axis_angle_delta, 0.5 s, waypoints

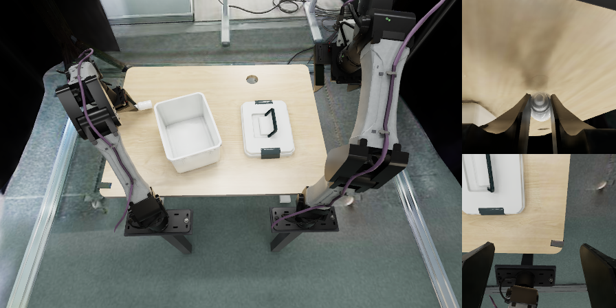R 281 -275 307, 47 1 -88, 0 -100 -1, 87. L 431 367 42, 16 -19 -97, 94 33 9, 20. Camera -199 8 838, 47 -1 -88, -2 -100 0

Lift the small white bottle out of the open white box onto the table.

right position: 0.0 0.0 0.0
left position: -0.8 -1.3 -0.2; rotation: -0.93 0.36 0.00 4.8; gripper: 0.8
